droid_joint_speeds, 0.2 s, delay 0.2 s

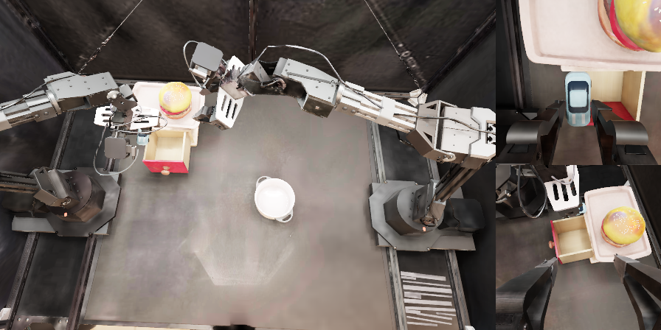R joints -17 15 -19 8 44 -12, 161 107 318, 12 75 -65, 99 -15 0, 58. L joints 37 -20 36 6 74 126, 167 287 160, 5 1 -100, 1 -100 -1, 30. Camera -199 -5 871, 37 0 -93, 4 -100 2

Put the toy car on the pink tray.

[0.00, 0.00, 0.00, 0.00, 0.00, 0.00, 0.00, 0.41, 0.22, -0.22, -0.03, 0.00, 0.46, 0.59]
